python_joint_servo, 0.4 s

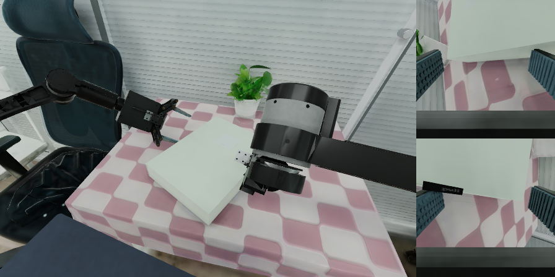R joints 20 94 -85 63 84 6, 509 32 73, 73 9 -68, 69 -11 72, 84. L joints -3 -1 -107 50 -52 -66, 566 280 73, 49 -65 -58, -67 15 -73, 84. Torso joints 0. Base. Head 22 40. Camera 104 19 476, 72 28 -64, 36 -93 1
right.servo_j([0.349, 1.647, -1.478, 1.104, 1.474, 0.101])
right.gripper.move(0.084)
left.servo_j([-0.054, -0.017, -1.872, 0.880, -0.902, -1.158])
left.gripper.move(0.084)
torso.move(0.000)
base.move(0.000, 0.000, 0.000)
head.move(0.375, 0.698)

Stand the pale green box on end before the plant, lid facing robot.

right.servo_j([0.349, 1.633, -1.499, 1.100, 1.464, 0.126])
left.servo_j([-0.053, -0.010, -1.844, 0.863, -0.922, -1.144])
base.move(0.000, 0.000, -0.001)
